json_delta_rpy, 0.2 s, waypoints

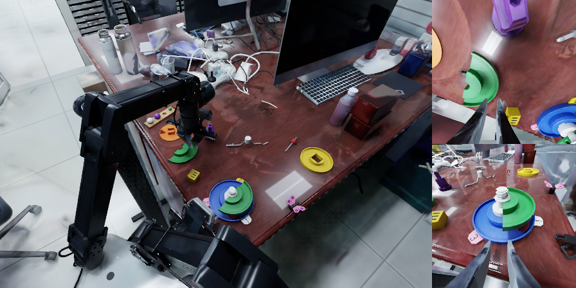R 204 50 30, 88 -31 -36, -35 -93 -6, 23. L 405 197 61, 0 1 -100, -7 -100 -1, 16. Camera -43 -61 654, 61 24 -75, 36 -93 0

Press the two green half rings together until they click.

{"right": {"position": {"x": 0.0, "y": 0.2, "z": -0.2}, "rotation": {"roll": 0.1, "pitch": 0.0, "yaw": 0.0}}, "left": {"position": {"x": 0.3, "y": -4.0, "z": -14.2}, "rotation": {"roll": -0.7, "pitch": -0.4, "yaw": 0.1}, "grip": 0.19}}
